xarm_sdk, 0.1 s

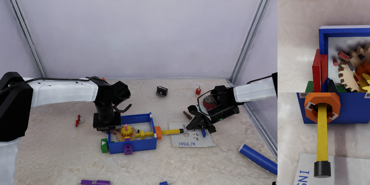R 319 -200 64, -10 82 -56, 99 13 1, 0. L 301 131 67, 13 1 -99, 12 -99 0, 8. Camera -169 10 665, 77 0 -64, 0 -100 0
right.set_servo_cartesian([319.0, -200.3, 64.0, 178.5, -55.9, 98.4])
right.set_gripper_position(0)
left.set_servo_cartesian([300.9, 131.4, 67.4, 179.9, -7.5, 7.0])
left.set_gripper_position(72)

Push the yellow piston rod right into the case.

right.set_servo_cartesian([313.9, -189.7, 57.1, 179.4, -55.2, 97.2])
left.set_servo_cartesian([300.8, 131.2, 67.4, 179.9, -7.4, 7.0])
left.set_gripper_position(39)
